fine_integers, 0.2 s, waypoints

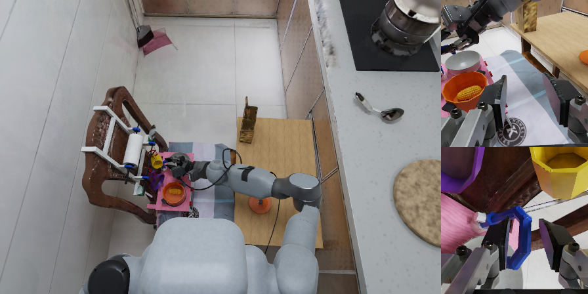R 480 231 201, 33 80 -50, 69 15 71, 32. L 181 121 279, 87 -35 -34, -37 -93 0, 35. Camera 28 -34 1420, 41 2 -91, 5 -100 1
48036,23125,20094,-12687,-22960,-15109,3198,18068,12087,27901,23604,-4565,16555,3470

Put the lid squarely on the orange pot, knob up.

47115,20422,21767,-12705,-22919,-15153,3288,18082,12068,27834,23546,-4568,16630,3460
